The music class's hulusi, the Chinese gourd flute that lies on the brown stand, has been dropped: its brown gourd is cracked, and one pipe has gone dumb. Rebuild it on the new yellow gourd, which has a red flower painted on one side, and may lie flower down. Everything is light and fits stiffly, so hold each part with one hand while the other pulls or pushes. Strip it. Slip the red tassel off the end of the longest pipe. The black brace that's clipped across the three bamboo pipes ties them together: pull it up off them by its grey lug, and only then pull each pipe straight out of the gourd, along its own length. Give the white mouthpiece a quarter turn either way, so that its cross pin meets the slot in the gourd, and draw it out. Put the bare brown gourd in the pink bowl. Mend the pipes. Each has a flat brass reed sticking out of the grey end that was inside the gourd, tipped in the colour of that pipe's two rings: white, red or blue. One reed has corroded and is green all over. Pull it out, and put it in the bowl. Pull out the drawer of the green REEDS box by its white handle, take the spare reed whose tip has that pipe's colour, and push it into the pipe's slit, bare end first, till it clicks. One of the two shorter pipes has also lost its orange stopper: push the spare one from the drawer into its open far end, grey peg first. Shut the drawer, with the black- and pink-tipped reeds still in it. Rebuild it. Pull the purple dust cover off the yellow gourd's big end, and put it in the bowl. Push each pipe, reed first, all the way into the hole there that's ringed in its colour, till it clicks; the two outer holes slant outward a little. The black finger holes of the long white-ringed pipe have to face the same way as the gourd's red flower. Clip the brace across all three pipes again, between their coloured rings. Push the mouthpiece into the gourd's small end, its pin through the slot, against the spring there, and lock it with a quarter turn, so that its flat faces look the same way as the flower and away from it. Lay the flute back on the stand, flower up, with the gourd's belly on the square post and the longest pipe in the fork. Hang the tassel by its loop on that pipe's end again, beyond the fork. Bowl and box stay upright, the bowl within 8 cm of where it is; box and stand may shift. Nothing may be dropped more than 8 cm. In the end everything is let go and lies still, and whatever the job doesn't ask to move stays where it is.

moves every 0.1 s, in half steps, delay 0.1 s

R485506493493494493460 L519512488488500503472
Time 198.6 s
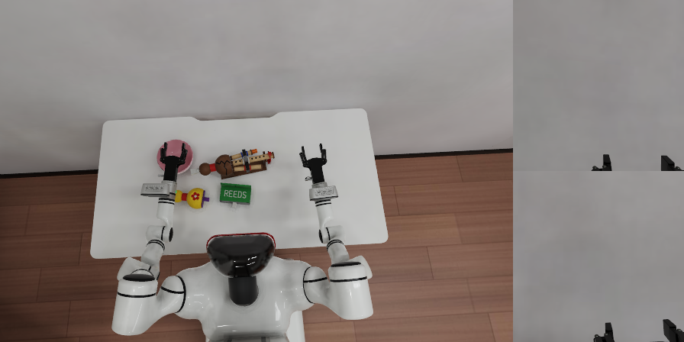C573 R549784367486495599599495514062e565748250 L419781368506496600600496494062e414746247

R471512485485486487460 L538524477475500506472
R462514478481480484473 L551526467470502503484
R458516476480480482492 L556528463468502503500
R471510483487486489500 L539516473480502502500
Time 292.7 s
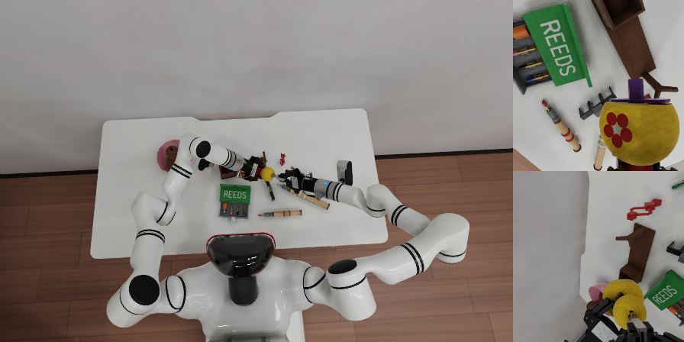C573 R517766331423553536520573435010e608687269 L502780339557582501530479593030e428720293

R503506508
R501504506
R499504506 L496504504
R497504506 L496504504
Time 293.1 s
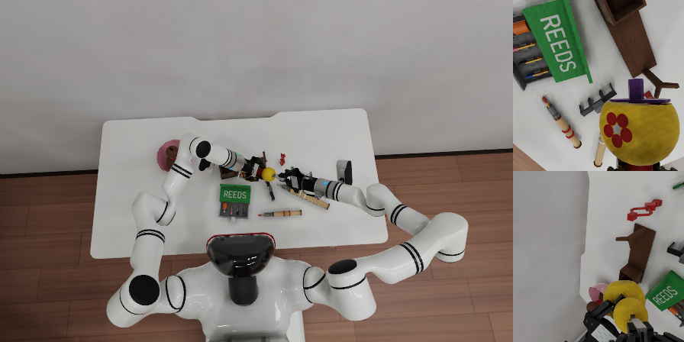C573 R517767331423553536520573435011e608688270 L503780338557582500530479593030e428720293

R494504503 L496502502
R492502503
R492504503498500500491
R489506505
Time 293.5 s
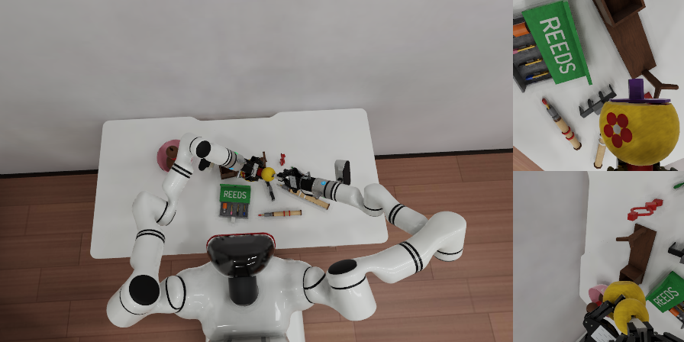C573 R516768332423553536520573435011e607689271 L503780338557582500530479593030e428720293

R489506507496500498491
R489506507
R493502505
R498500504
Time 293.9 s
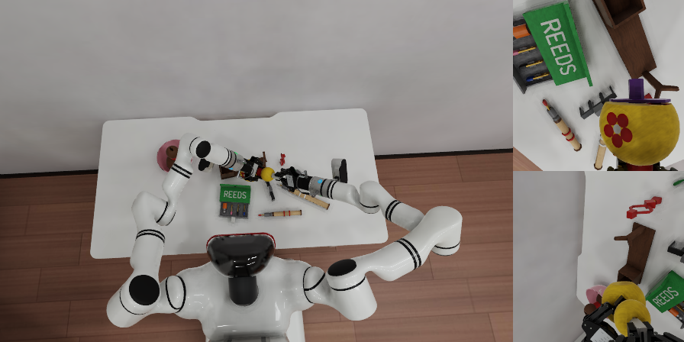C573 R514769332424555535521571433011e606689273 L502780338557582500530479593030e428720293

hold
hold
R500500502534476483491
R500500502567450468491
R500498502578444465491
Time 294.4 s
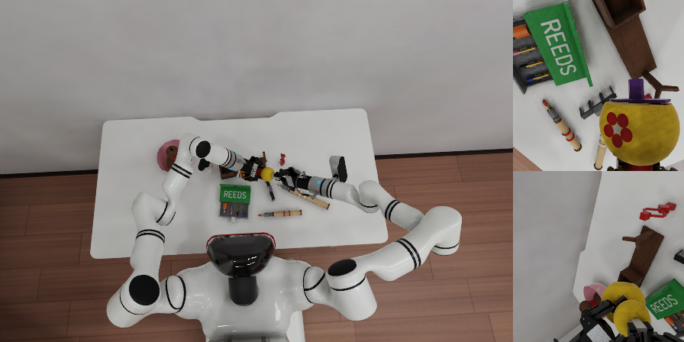C573 R514769333424555534536580451010e606690273 L502780338557582500530479593030e428720293

R500500502577444467491
R500498502542470482491
R498496502508496497491
R500498500536476483491
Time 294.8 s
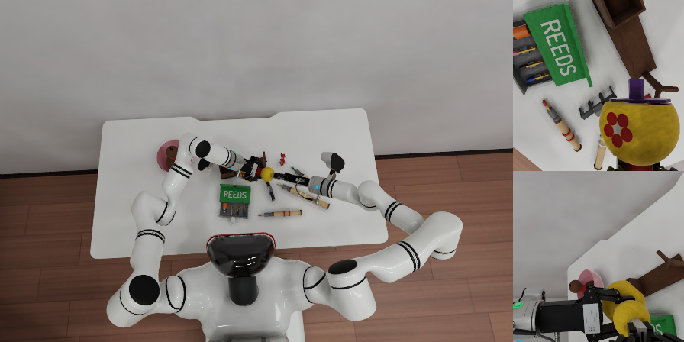C573 R514769333424555534558581499010e607693271 L502780339557582500530479593030e428720293

R500498500569450468491
R500498502576444465491
R500498502575444467491
R498498500542470482491
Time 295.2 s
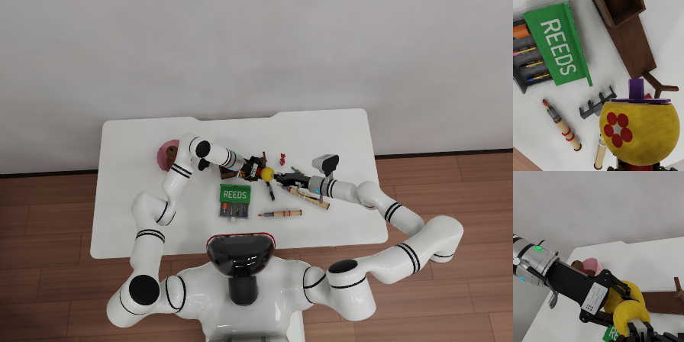C573 R514769333424555534564553556010e607696269 L502780339557582500530479593030e428720293

R498498500508496497491
hold
hold
hold
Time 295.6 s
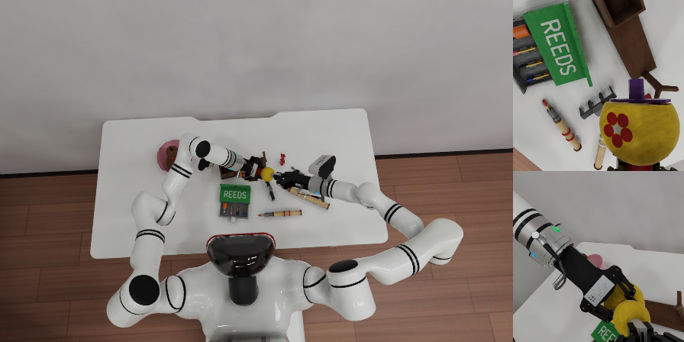C573 R513769333424555535562543565010e607697268 L502780339557582500530479593030e428720293

hold
R498498500500500500518
R498498500500500500518
R500500500500500500514
L494506503
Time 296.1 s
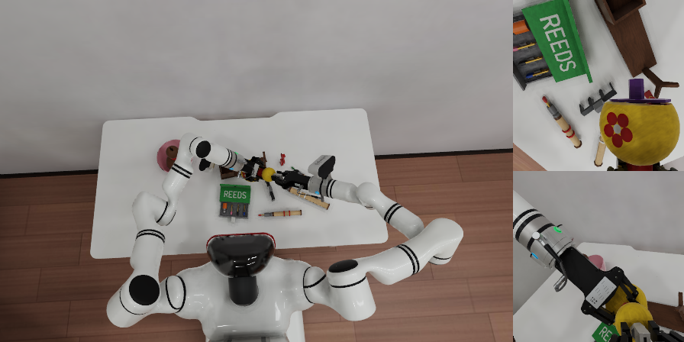C573 R513768333424555535562543566026e607697268 L503779338558582500531479593030e428720293

L494504503
L496504502
L496504502
L498502502
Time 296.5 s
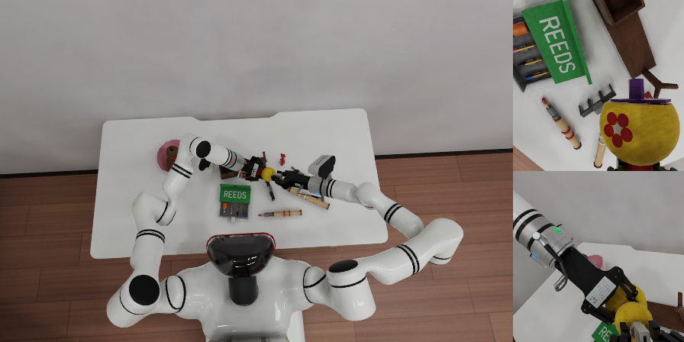C573 R513768333424555535562543566027e607697268 L503780338557582500530478593030e428720293

hold
R517488492
R530478485
R523482490
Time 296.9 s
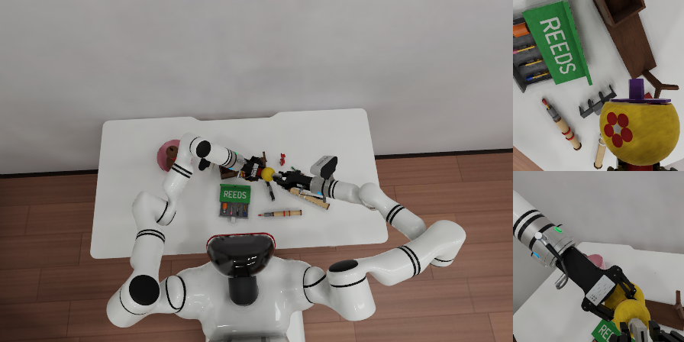C573 R516767332424555535562543565027e608696266 L502780338557582500530479593030e429720293

R519486492500498502507
R519484490502498502507
R523486494502500500505
R511492495
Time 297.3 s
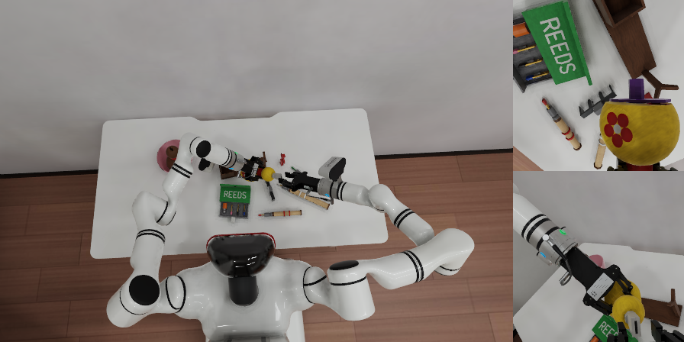C573 R520764330424555535561543566033e610694262 L503780338557582500530479593030e429720293

R502496498 L494504503
L489506505500502498490
L487506507502502496490e482496500
L487508507502500496490e480498500
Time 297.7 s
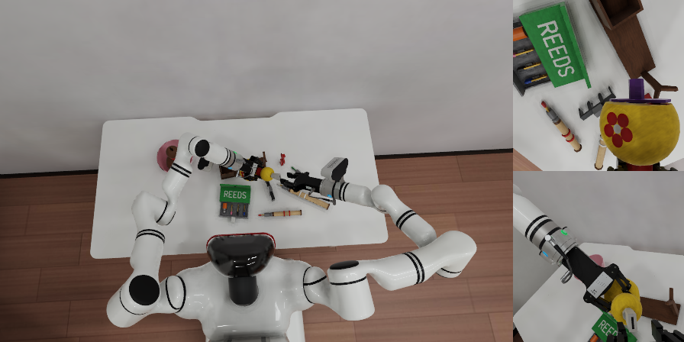C573 R521764329424555535561543566034e610693261 L502780339558581500531478592030e428719293

L484510504502502498490
L488508503
L492506503526536498490
L498500502552572499490
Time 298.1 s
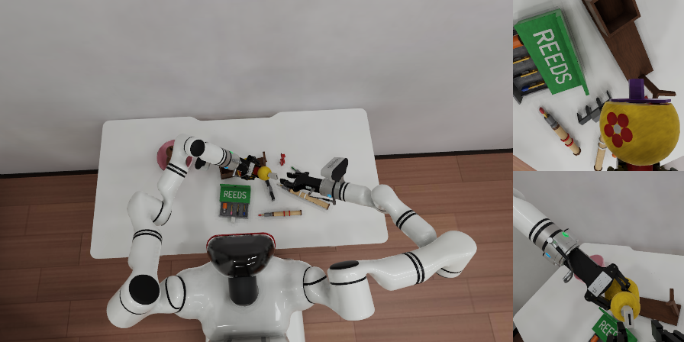C573 R521764329424555535561543566034e610693261 L500782340560580501538471588030e425719293

L498502500558578501490
L498502498558580501490
L498500498558580501490
L498500502558578501490
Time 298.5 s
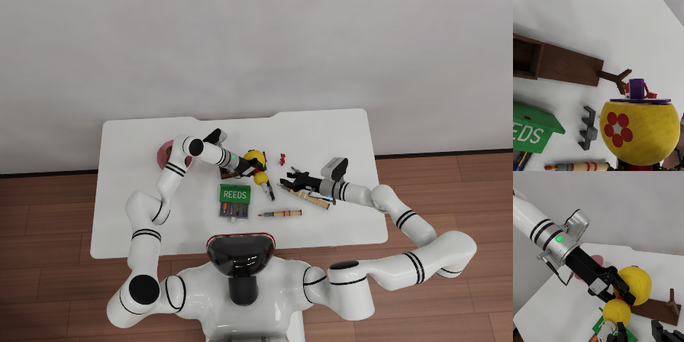C573 R521764329424555535561543566034e610693261 L499782340560580500576443531030e424718293

L500502500560580500490
L498502500558578499490
L496502498558578501490
L496502500558578501490
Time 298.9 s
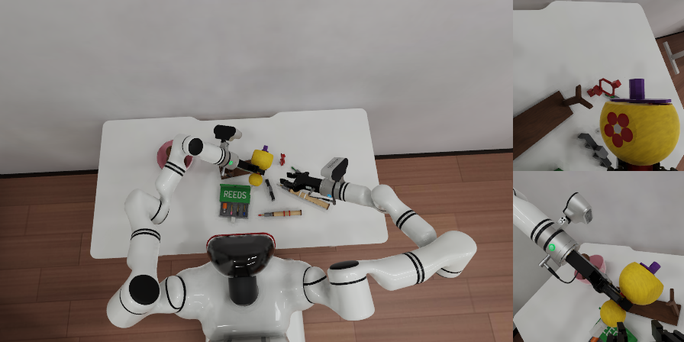C573 R521764329424555535561543566034e610693261 L499782340560580501571447455030e424717293

L500500500558580501490
L498500500558578501490
L500500500558578501490
L500500500558580501490
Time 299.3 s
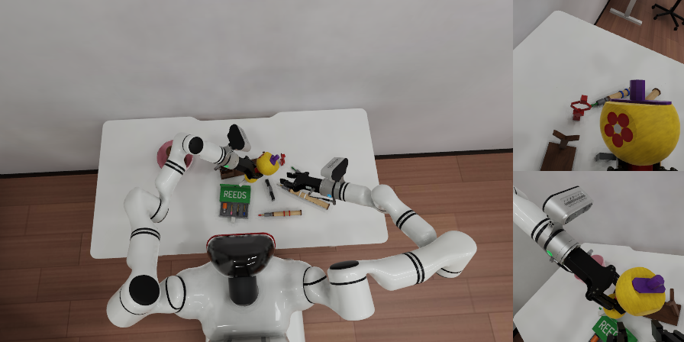C573 R521764329424555535561543566034e610693261 L499782340560580500525482405030e424716294

L500500500558580499490
L496502498558578499490
L496502498532542501490
L498502498506508501490
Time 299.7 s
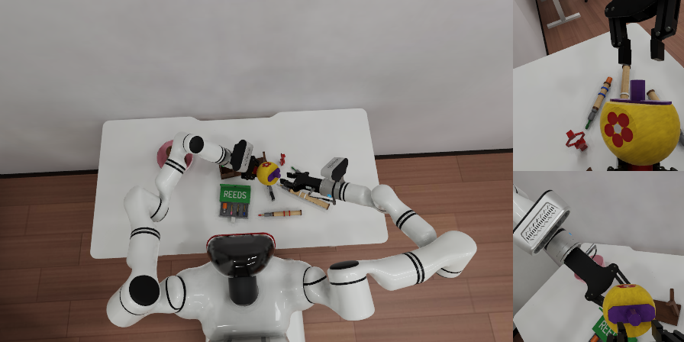C573 R521764329424555535561543566034e610693261 L499782340560580500470523407030e424715295

hold
hold
hold
R487508505
R479514510502498498500
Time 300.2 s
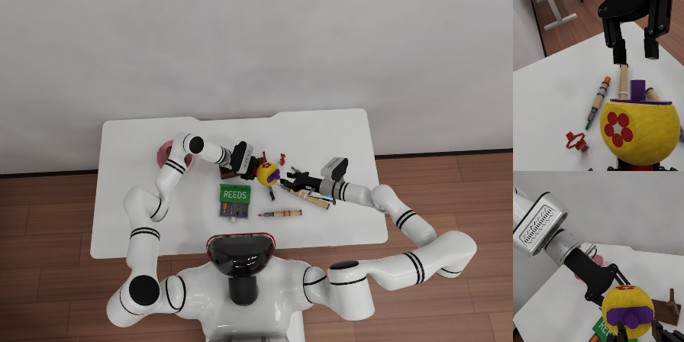C573 R521764329424555535561543566034e610693261 L499782340560580500468524408030e424715295

R477516508
R489512507
R491510505
R489510507
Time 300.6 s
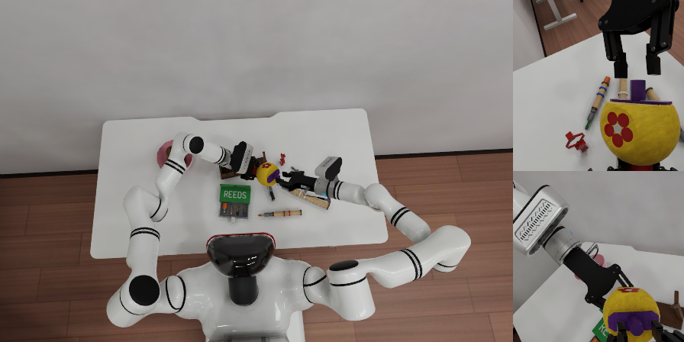C573 R517766331424555534561542567034e609695264 L499782340560580500468524408030e424715295

R487510505
R489510507
R489512507
R489512507
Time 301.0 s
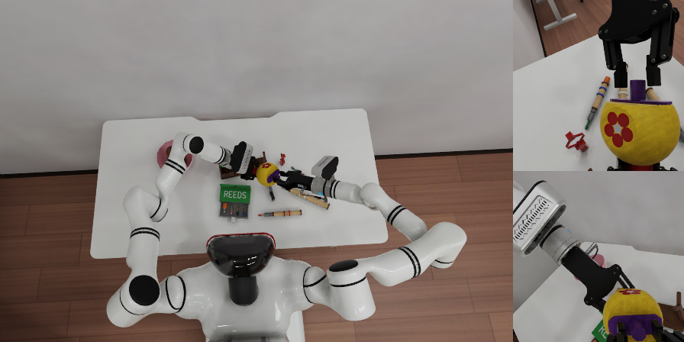C573 R515767332424555534561542567034e608697266 L499782340560580500468524408030e424715295

R494508503
R498504502
hold
R500502500500500500467
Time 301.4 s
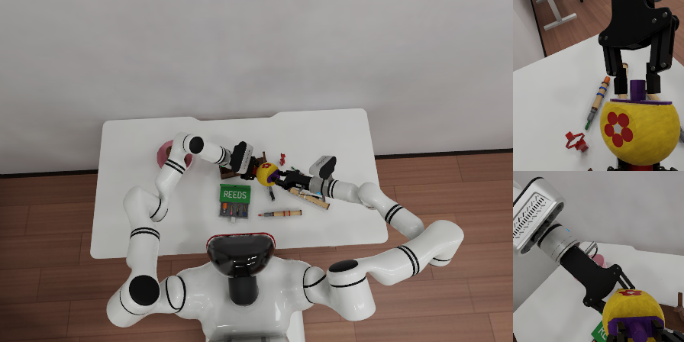C573 R514768332424555534561542567034e607698267 L499782340560580500468524408030e424715295

R500502500500500500467
R500502500500500500480
R500502502500500500486
R500500502500500500486
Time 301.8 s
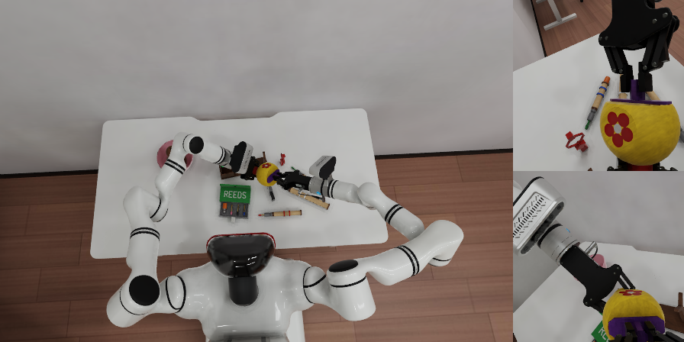C573 R514769332424555534560542567015e607698267 L499782340560580500468524408030e424715295

R502500500500500500486
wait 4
R506496499
R513492495
R521486490
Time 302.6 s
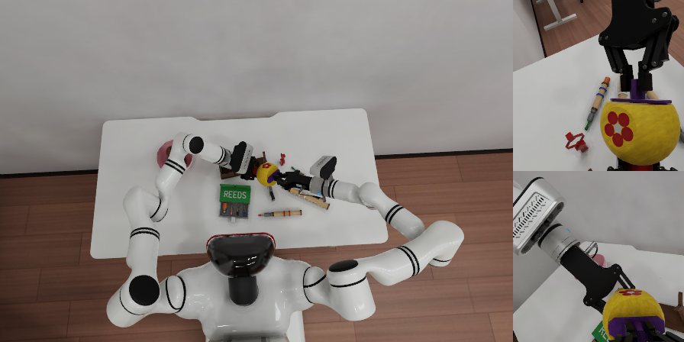C573 R514768332423554534560543568015e608697266 L499782340560580500468524408030e424715295

R525482488 L496502502
R527478488
R527476486
R513486489
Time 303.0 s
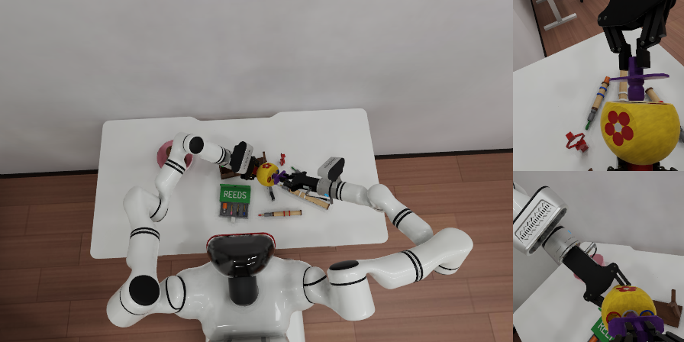C573 R520765330424555535561542567016e609695262 L499782340560580500468524408030e424715295

R500494496
R496496498
R496498498
R496498500
R498498498
R498498498
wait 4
L475510492508500499490
L449522483516500498490
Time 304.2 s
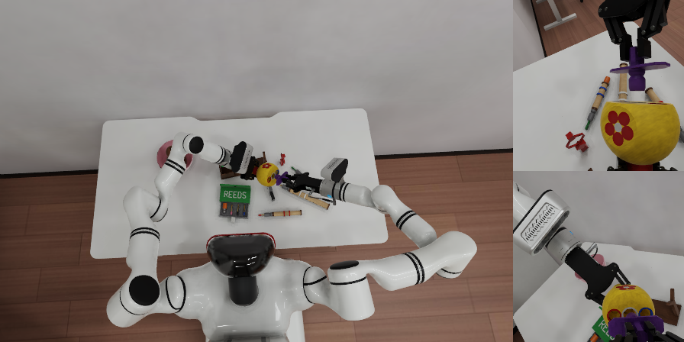C573 R521764329424555534561542567016e610693260 L498782340560580501468525409030e422716294

L457522486512502499490
L461518486512502499490
L451520483516502498490
L438530478516502500490
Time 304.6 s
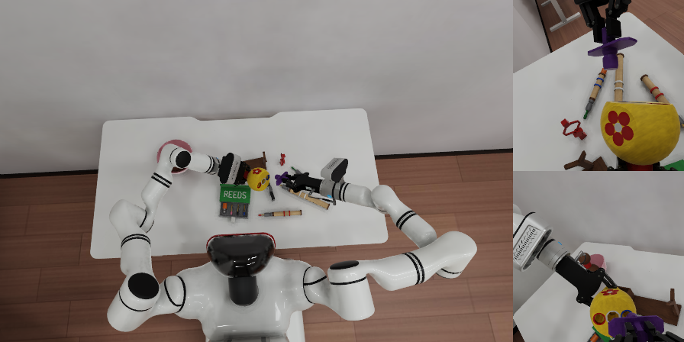C573 R521764329424555534561542567016e610693260 L489786337561579509468535412030e411723285

L442528480516500500490
L442528480516500500490
L442528480516502500490
L441528482516502500490
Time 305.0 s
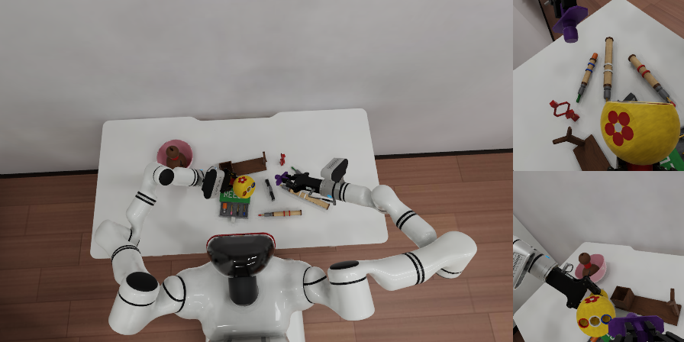C573 R521764329424555534561542567016e610693260 L476792333562577517467545417030e401729272

L440530480514500499490
L443528483514498501490
L443528485514498501490
L441528484514500499490
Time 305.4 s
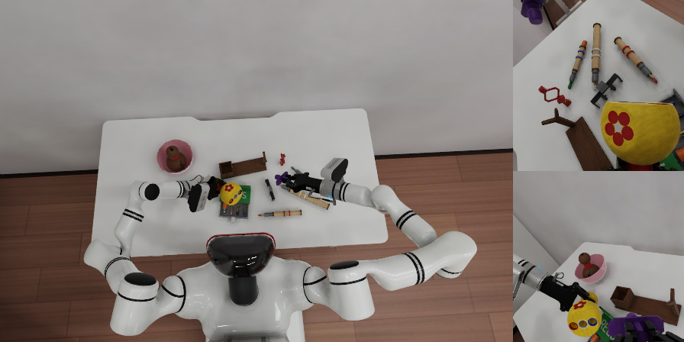C573 R521764329424555534561542567016e610693260 L464798329561575525466553423030e395733260

L439528484514500499490
L437530488514498501490
L437532488514498501490
L439530488512498501490
